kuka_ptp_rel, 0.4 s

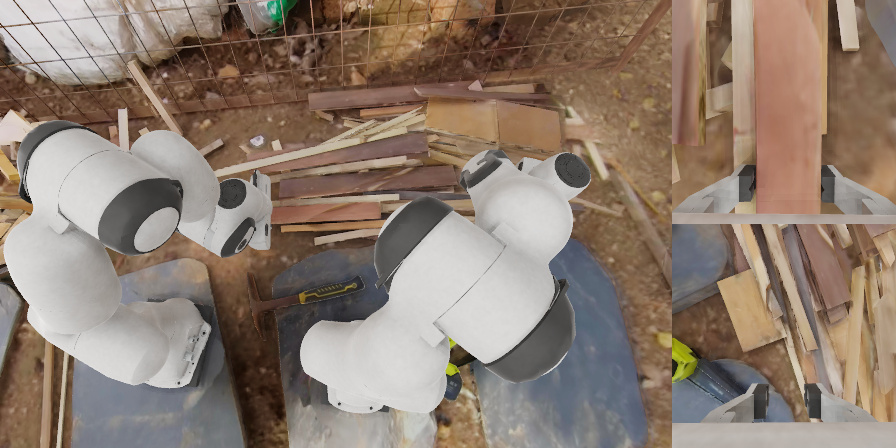R joints -11 12 -28 -140 11 150 -82, 372 -556 180, 0 -1 -100, 98 -17 0, 31. L joints -21 28 -9 -158 -5 194 104, 326 53 36, 9 -10 -99, -99 -14 -8, 49. Camera 80 -170 1098, 22 3 -97, 12 -99 0

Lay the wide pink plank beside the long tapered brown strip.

R: GRIP(31.8)
L: PTP_REL {A1 3.86, A2 -9.72, A3 -4.64, A4 -3.24, A5 0.40, A6 -6.64, A7 -1.53}
L: GRIP(5.7)
